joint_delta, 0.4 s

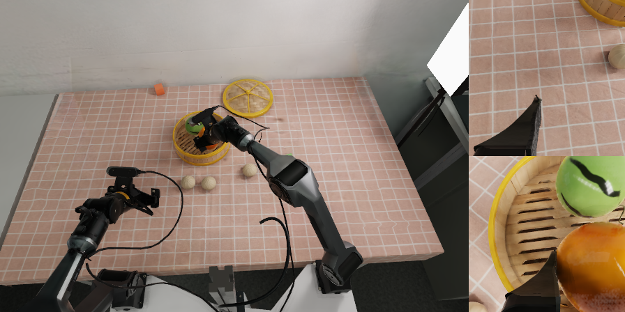R joints 38 135 -118 -1 44 3, 482 58 73, 44 31 -84, 57 -82 0, 73. L joints -7 57 -33 -2 36 2, 249 261 134, 56 -9 -82, -15 -99 0, 99. Camera -126 -10 912, 53 -3 -85, -7 -100 -1

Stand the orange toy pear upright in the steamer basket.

R497503514501483493492 L500500500500500500501
